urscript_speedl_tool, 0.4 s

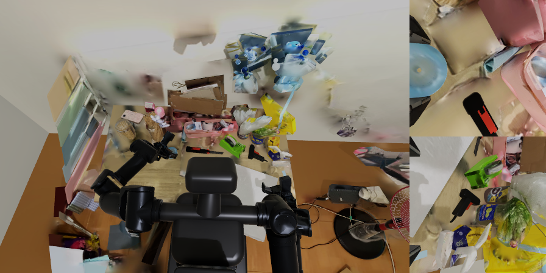R 345 1177 368, -17 57 80, 98 0 21, 107. L -231 1277 585, 28 88 38, 80 0 -59, 72. Camera 1318, -1 88 48, 100 2 0

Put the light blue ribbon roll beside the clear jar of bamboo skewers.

speedl(in_tool([0.000, 0.000, 0.000, 0.00, 0.00, 0.00]), a=5) # right
rq_move(0) # right
speedl(in_tool([0.030, 0.018, 0.082, -0.01, -0.01, 0.03]), a=5) # left
rq_move(163) # left
